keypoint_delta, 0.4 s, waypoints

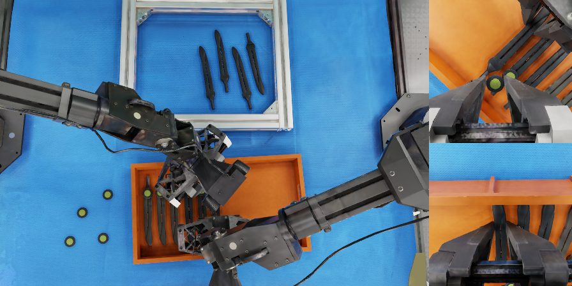R 41 771 -20, 0 99 11, -100 1 -6, 12. L 18 736 70, 33 90 -28, -65 0 -76, 20. Camera 787, 4 98 19, 100 -4 0

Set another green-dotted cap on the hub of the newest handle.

R500500500493500499507500500 L513509489506499506496499494
